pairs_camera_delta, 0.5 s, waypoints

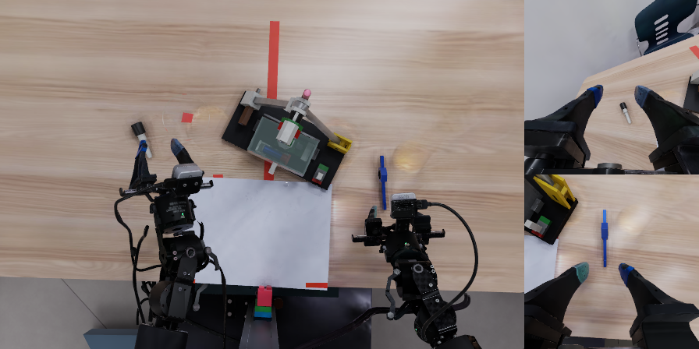R 244 66 1159, -3 -54 84, 100 -6 0, 47. L -178 -53 1038, -24 -94 25, 84 -8 53, 50. Camera 1209, 0 -7 -100

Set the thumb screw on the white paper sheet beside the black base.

R: position x=+0 y=-2 z=-1 rotation rx=+0.2 ry=-0.1 rz=+0.1 grip=+1 | L: position x=-34 y=-9 z=+53 rotation rx=-19.3 ry=+20.2 rz=-18.1 grip=+1
